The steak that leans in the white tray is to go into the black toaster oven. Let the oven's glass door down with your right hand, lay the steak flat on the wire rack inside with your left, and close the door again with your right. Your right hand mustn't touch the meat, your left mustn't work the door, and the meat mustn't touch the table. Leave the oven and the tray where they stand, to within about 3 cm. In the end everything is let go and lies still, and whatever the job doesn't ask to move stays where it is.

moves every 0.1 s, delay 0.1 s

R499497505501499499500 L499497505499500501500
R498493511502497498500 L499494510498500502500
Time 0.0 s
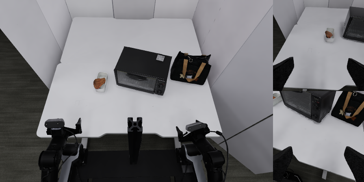C558 R566700326482556581595490528101 L419694329498549587600500503101

R495486523504494495494 L498490521496501505500
R492480533506492493494 L497484532495502507500
R493481530507493494500 L497484530497502506500
R491479532508492493494 L498486533497503507493
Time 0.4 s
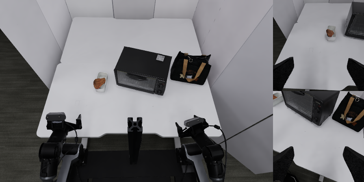C558 R565698332480555581593485533096 L418692335496555583600504502101

R488478535509491493494 L500488538496504508493
R486477540510490492500 L501489543495504508495
R484478542510490492493 L503492545496505508495
R482479542510490492493 L503495546496505508495
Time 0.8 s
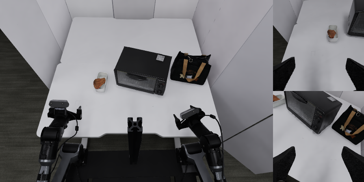C558 R561693343476552582588475541089 L418689346494561579599512498095

R481481542511490492500 L505497546496506508500
R479484542511490492494 L506500546496506508495
R479486542512491491494 L508504545497506508495
R478487541512491491500 L509506544497507508500
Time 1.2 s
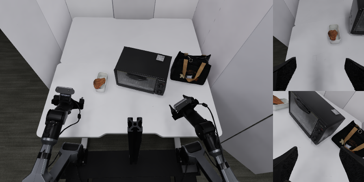C558 R555690356470547583580465549080 L419690360493566575598520491091

R476490540512491491493 L510509544497507507500
R474492539512490491493 L511511543497507506500
R473494538512490491500 L512513542497507506500
R471496537513491491494 L513516541497508506494
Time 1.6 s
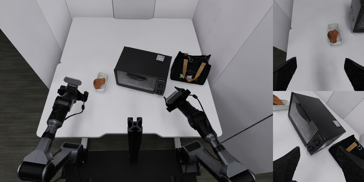C558 R547690368466543584570452553072 L421694373493570571595527484090

R470498535513491492494 L514519540496508506494
R469500533512491493500 L514520538497508506500
R468503531513491492493 L515522536497508505495
R466506529513491491494 L516524535497508505495
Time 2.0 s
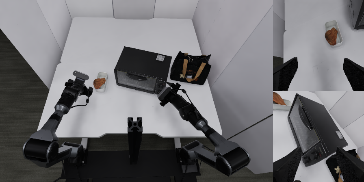C558 R537694379460539583558441556065 L425703385493575566591531474085

R467505528514491492500 L516525534497508505500
R467508525513492493493 L516527532497509504500
R466511522513492494493 L517528530497509504500
R467511519513492494500 L517528528498509504500
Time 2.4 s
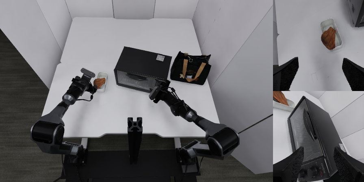C558 R526700387455534582545429554056 L429712395494578562587534466083

R477505514510494496500 L513519520499506502500
R481503511509496497495 L512516516500505502495
R481503509509496497495 L511514515500505501495
R482504508509496497500 L511514514500505501500
